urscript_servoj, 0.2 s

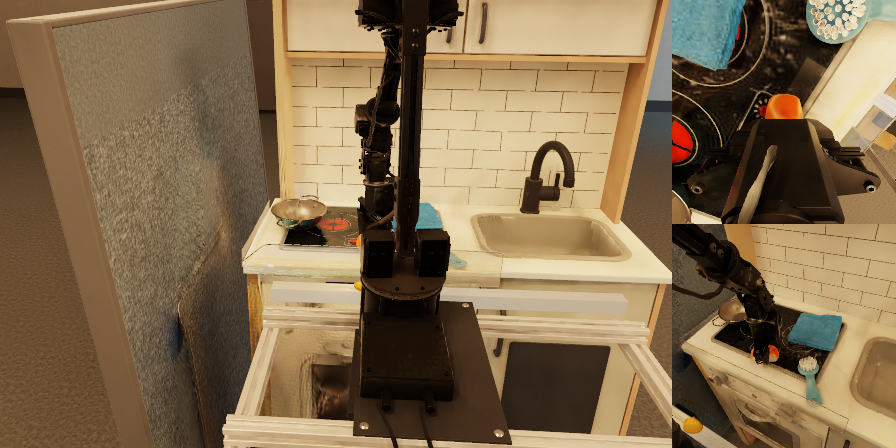R joints 7 9 40 0 39 68, 249 30 21, 1 -1 -100, -88 -48 -1, 29. Camera -596 49 414, 92 5 -40, 5 -100 1
servoj([0.1251, 0.1591, 0.6986, 0.0063, 0.6890, 1.1863])
rq_move(114)

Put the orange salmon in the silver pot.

servoj([0.1268, 0.1030, 0.6812, 0.0051, 0.7638, 1.1881])
rq_move(128)
